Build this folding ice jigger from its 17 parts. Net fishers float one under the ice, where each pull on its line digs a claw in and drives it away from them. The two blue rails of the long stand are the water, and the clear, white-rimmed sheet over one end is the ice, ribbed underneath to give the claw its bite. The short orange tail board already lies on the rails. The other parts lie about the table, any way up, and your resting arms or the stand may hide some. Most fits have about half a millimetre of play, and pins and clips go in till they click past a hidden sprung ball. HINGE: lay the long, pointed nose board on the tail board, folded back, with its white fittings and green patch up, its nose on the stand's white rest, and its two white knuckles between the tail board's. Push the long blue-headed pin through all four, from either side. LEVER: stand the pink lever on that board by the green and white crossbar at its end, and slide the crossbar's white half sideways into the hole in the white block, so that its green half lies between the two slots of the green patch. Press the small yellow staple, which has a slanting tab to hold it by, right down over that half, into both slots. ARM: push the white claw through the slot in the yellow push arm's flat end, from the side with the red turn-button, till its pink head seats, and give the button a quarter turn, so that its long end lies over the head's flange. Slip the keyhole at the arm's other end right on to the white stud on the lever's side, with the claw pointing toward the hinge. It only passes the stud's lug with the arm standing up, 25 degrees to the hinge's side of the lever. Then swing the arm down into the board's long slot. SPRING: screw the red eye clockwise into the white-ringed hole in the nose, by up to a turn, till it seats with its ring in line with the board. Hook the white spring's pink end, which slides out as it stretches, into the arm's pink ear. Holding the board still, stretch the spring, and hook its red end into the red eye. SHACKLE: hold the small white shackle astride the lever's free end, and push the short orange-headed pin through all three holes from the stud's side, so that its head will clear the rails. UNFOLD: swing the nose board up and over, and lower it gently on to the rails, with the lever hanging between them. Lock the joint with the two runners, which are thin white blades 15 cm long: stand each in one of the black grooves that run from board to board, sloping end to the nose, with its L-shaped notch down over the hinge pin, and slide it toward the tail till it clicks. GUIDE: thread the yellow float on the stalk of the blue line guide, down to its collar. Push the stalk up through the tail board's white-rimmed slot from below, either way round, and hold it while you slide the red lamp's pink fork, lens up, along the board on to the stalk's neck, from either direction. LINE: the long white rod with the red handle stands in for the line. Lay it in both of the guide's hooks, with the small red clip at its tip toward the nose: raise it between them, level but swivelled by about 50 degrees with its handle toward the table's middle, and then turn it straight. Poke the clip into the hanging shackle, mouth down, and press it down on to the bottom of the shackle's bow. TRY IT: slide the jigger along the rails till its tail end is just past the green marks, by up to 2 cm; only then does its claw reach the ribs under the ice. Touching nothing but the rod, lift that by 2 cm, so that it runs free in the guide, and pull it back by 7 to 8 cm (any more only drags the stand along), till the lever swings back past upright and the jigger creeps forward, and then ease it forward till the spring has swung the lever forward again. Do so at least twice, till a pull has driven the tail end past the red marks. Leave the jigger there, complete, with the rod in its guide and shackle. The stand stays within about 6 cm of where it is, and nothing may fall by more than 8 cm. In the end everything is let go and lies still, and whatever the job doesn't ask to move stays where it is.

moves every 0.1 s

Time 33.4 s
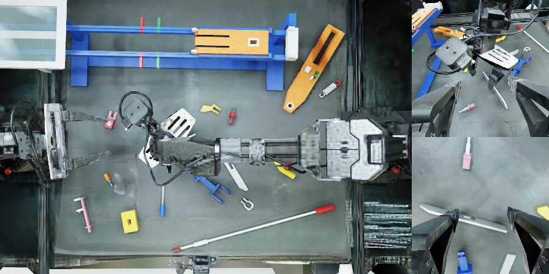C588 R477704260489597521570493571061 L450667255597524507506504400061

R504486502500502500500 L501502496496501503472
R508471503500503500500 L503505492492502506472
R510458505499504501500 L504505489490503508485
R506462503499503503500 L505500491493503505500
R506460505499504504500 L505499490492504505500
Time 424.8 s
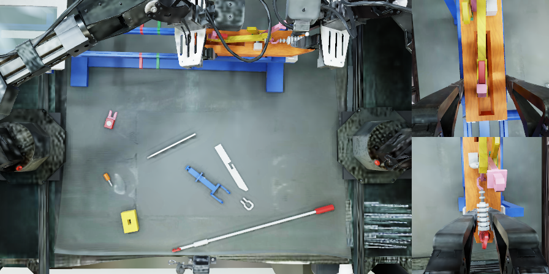C588 R545658304457590504505498600012 L507665306550587499497501400052

R499501503 L498501500
R499500503 L498501500
R499500502 L498501501
L498501501
L498501500
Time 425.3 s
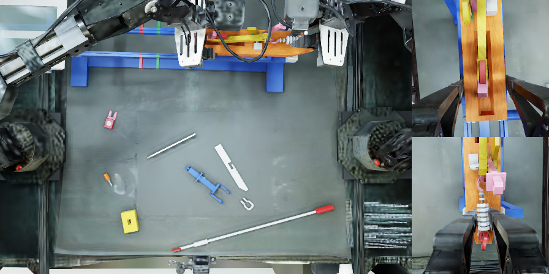C588 R545658305457590503504499600012 L507665306550587499497501400052

R501500502 L498501500
L498501501
L498501501
L498501500
L498501501
R500500502 L498501501
R499499503 L498500501
R498500503 L498501500
R498500502 L498501499
R497499501500501500490 L498501500
R497499501
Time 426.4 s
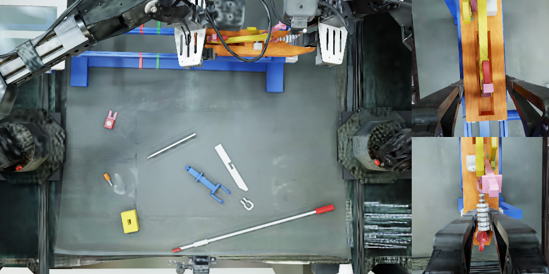C588 R544659305457590502504499600012 L507665306550587499497501400052

R496500500500502499490 L498501500
R496500500 L498501500
R496500500 L498501500
R497499500 L498501501
R497499500 L498501499
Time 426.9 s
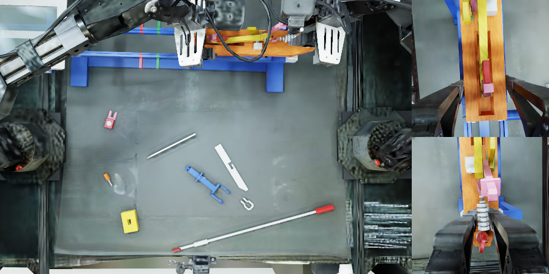C588 R544659305458591503506500600012 L507665306550587499497501400052

R497499500
R497499499
R498499499
hold
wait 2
R499499499500500501514
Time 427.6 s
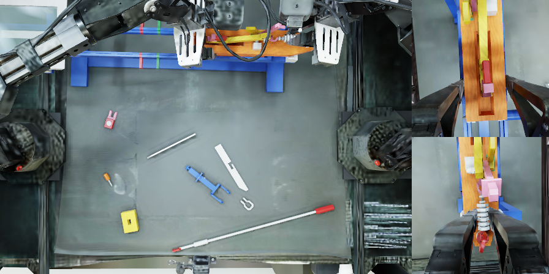C588 R544659305458591503506499600013 L506665306550587499497500400052

R499499500500500501513
R500499499500500501510
hold
hold
hold
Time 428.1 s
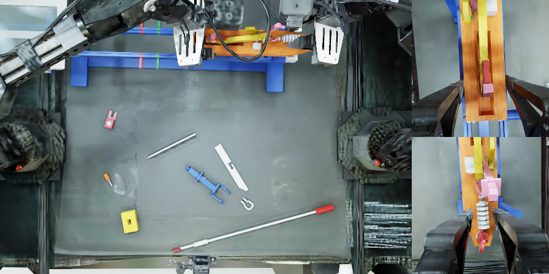C588 R543659306458591504506499600024 L506665306550587499497500400052

hold
hold
hold
hold
hold
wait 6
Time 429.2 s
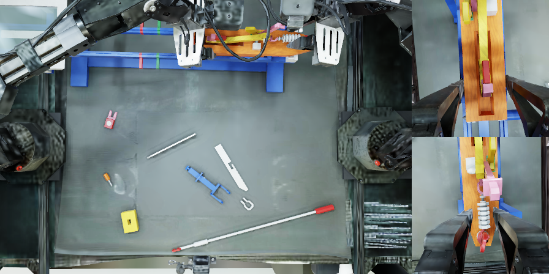C588 R543658305457590504506499600024 L506665306550587499497500400052

L499500500500500500514
L499500500500500500510
L499499501500500500508
L500497502
L501496502
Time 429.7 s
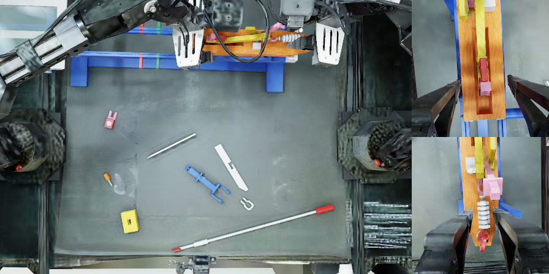C588 R543658305457590504506499600024 L506666305548587498497499400060

L502496502
L502497502
L502496502
L502496502
L501496502
L501497501
L501498502
L501497501
L500497501
L500498501
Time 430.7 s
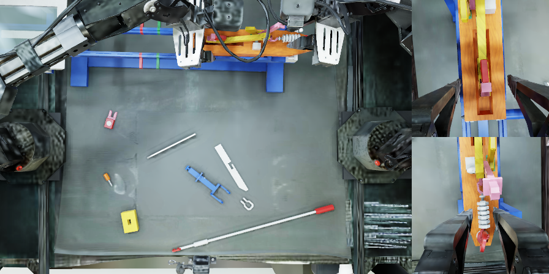C588 R543658305457590504506499600024 L506666305549587498497500400060

hold
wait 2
R508481498 L490482501
R517462497 L480467500
R513460486498504498500 L474461495500502502500
R506469474496507496500 L473464491500504503500
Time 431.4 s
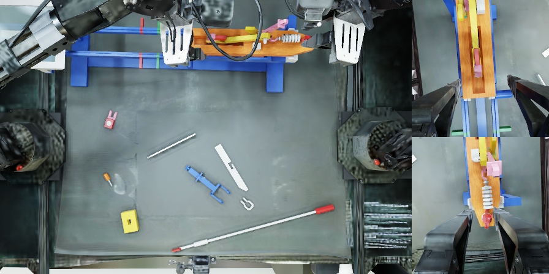C588 R549650302460592502511502599024 L500655303549587497494500400060

R499482475496505496500 L480479492500504503500
R494491470497504495500 L482487488500505504500
R493499467496507493500 L480490483501506505500
R491501460496508492500 L477491478501507506500
R494502473498504495500 L484498483500505505500
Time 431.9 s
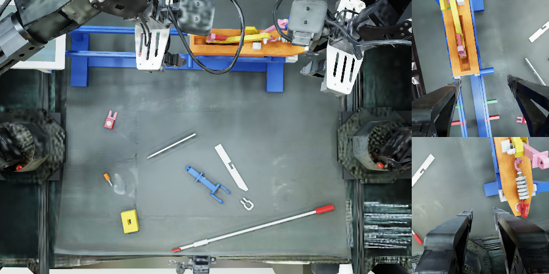C588 R547647288468595500523508597024 L492645297545589495487502401060

R495506473499504494518 L482504478499507506471
R496510470499507493518 L477507475500509507471
R494512461499507492510 L473505469500511508483
R495509471499504494500 L480507476500508507500
R496511472501504494500 L480511477500508507500
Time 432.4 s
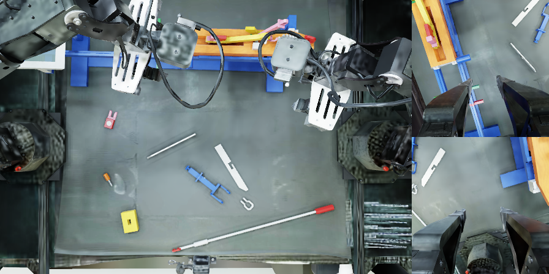C588 R545650275476597500532508594042 L484643288539592492475502403031

R496514470501507494500 L476514474500509508500
R494516462502506494500 L473514469501510509500
R495511473502503496500 L480513477500507507500
R495513474503504497500 L480516477501508507500
R495516472504506497500 L476520476501509508500
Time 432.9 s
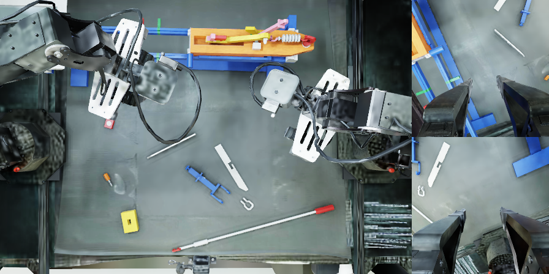C588 R544655262483598504545504589042 L474645277532594490463503407031

R494519464505506496500 L473522470501511509500
R495515474504502497500 L480518478501508507500
R494517476504502497500 L481522479501508508500
R494520474505505498500 L478526477501509508500
R494523466506505498500 L475528473502510509500
